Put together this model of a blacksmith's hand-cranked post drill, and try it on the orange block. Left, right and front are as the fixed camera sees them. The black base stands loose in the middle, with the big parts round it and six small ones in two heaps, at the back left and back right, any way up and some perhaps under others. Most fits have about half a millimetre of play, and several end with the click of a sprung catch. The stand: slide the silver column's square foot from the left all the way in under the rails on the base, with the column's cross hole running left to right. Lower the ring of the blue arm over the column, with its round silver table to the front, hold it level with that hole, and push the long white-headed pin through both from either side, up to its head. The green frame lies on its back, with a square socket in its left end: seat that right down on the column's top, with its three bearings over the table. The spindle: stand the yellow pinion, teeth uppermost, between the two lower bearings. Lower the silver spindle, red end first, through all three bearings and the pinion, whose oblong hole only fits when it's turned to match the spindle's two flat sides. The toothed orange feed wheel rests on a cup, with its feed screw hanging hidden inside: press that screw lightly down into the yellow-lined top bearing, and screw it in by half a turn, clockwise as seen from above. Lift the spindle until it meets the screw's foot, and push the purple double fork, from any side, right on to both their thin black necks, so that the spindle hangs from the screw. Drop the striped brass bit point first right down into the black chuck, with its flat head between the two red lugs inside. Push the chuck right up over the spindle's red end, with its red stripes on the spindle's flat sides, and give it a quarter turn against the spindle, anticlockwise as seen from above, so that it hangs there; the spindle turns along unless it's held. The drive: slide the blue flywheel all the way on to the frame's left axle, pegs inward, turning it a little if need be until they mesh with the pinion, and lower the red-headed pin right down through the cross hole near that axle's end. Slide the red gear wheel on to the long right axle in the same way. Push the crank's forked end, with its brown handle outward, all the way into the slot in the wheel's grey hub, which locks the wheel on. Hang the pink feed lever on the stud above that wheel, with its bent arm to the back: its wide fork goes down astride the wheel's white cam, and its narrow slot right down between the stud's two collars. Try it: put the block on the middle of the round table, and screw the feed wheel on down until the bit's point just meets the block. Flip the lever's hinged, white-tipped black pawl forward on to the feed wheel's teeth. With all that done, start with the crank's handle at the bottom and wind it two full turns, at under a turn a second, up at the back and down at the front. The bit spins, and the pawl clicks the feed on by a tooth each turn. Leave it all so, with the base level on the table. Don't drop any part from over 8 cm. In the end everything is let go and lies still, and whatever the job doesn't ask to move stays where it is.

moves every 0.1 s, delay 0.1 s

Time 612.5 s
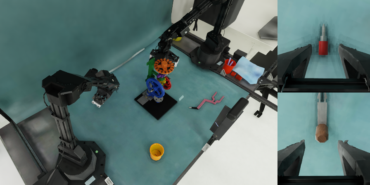C554 R533694433501600501409501542045 L445704390452585521539499592039

L497508500500501501500
L497509499
L497508499499501501500
L497506498
